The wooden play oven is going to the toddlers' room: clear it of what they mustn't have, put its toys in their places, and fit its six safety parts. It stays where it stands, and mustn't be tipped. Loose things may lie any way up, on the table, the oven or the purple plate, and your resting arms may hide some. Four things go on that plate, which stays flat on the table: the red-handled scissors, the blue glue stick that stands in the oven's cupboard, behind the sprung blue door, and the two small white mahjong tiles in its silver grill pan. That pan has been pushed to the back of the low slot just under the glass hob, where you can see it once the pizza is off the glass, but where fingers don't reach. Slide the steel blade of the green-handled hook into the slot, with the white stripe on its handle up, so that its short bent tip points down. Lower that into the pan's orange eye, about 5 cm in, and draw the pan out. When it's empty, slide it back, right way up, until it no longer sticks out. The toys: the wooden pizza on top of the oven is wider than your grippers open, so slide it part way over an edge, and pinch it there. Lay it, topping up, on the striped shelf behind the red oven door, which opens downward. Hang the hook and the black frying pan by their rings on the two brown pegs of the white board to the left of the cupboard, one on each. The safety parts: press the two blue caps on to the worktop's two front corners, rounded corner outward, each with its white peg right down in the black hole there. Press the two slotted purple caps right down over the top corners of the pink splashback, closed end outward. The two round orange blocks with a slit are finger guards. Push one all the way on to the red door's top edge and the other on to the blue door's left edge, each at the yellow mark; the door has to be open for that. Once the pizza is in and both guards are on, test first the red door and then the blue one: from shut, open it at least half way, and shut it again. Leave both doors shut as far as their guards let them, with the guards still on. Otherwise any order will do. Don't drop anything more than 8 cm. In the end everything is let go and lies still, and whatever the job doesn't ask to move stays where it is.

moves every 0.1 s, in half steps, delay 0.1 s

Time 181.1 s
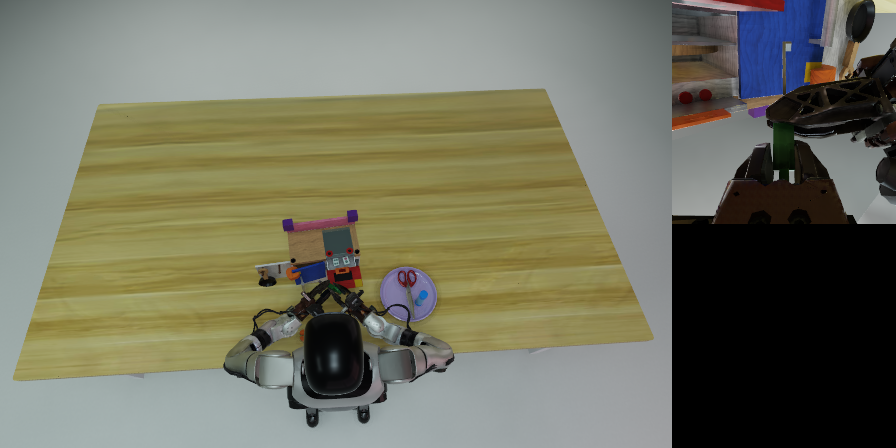C563 R495775341426493567433507426013e566764290 L496781344575482564443432547015e436766288

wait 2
R500500500500500500515
R500500500500500500515
R500500500500500500512
L496498506
L496498504
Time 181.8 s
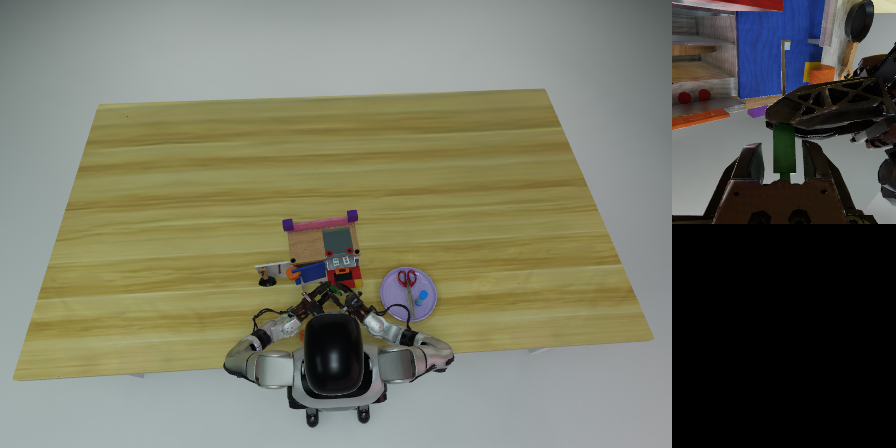C563 R495775341425493566433507426026e566764290 L497781343576483563445432548015e436766288

L496500504
L498500504
R508502492
R517502485
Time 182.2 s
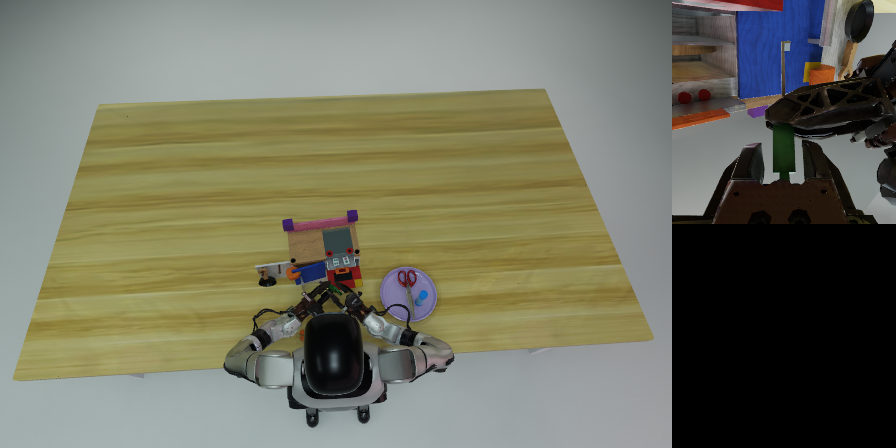C563 R495775340425493566433507426026e567763290 L497781343575483563444432547015e436766288

R529504473
R536502466
R529500471
R521498479
